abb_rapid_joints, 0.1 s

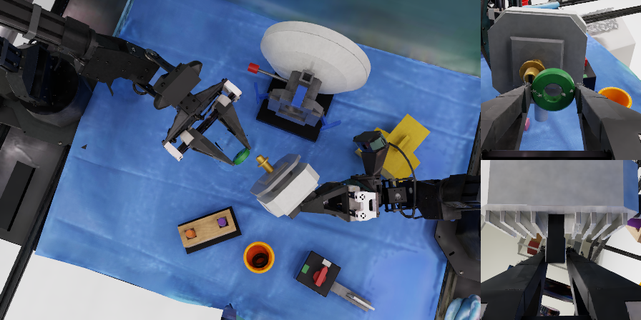R joints -3 17 62 -26 -89 82, -80 -77 177, -40 89 19, 16 27 -95, 12. L joints 12 -10 54 -128 48 146, -38 59 219, -41 -90 -15, -91 42 -2, 32. Camera -185 8 911, 19 6 -98, 31 -95 0
T_ROB_R: MoveAbsJ [-3.1,16.8,61.7,-25.7,-89.0,81.7], vmax, fine, tool0;
T_ROB_R: g_MoveTo 11.8;
T_ROB_L: MoveAbsJ [12.0,-10.3,54.2,-128.4,47.8,146.2], vmax, fine, tool0;
T_ROB_L: g_MoveTo 32.0;

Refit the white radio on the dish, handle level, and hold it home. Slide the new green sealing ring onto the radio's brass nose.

T_ROB_R: MoveAbsJ [-3.0,16.6,61.6,-26.6,-88.6,82.1], vmax, fine, tool0;
T_ROB_R: g_MoveTo 0.0;
T_ROB_L: MoveAbsJ [11.9,-10.2,53.8,-128.6,47.4,145.9], vmax, fine, tool0;
T_ROB_L: g_MoveTo 0.0;
